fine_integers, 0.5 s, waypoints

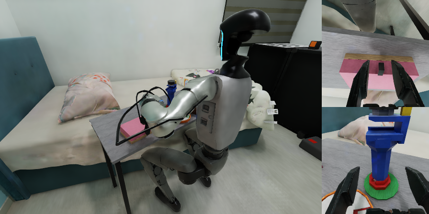R 299 -59 188, 90 43 -4, 43 -90 0, 75. L 168 239 144, 27 1 -96, -12 99 -2, 36. Camera -272 501 563, 70 -51 -49, -59 -81 0
29879,-5850,18799,-20213,-4574,-19331,7520,16809,23933,14352,-1778,28653,-71,3573

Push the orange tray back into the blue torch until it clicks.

29909,-5838,18799,-20210,-4578,-19345,7604,15968,20936,15936,-8858,29438,-5097,3626
